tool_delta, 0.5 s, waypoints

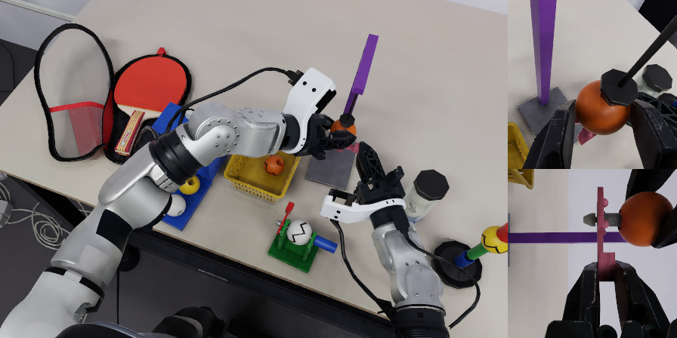R 172 544 328, -19 0 98, 1 -100 1, 12. L 133 512 344, 80 48 35, 52 -30 -80, 39. Camera 687, 0 88 48, 100 0 0

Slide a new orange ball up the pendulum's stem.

R501501500501499499488 L493497505500500501496
